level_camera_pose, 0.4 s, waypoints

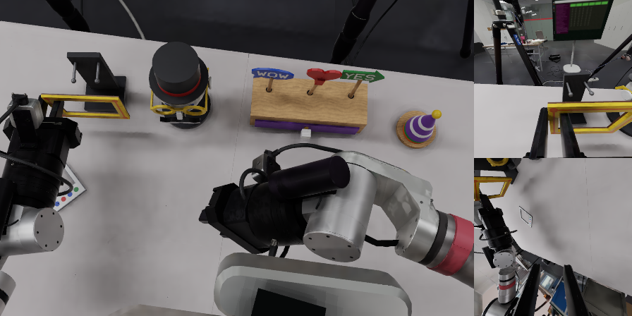R -30 741 79, -64 77 -2, 69 57 -44, 32. L -328 797 298, 2 26 97, 100 3 -3, 15. Camera 934, 0 97 24, 100 0 0
R492685270436577498569557456032 L418699324502526597600503497015

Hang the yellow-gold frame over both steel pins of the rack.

R493684270436577499570557456033 L417699331501526597600501499000
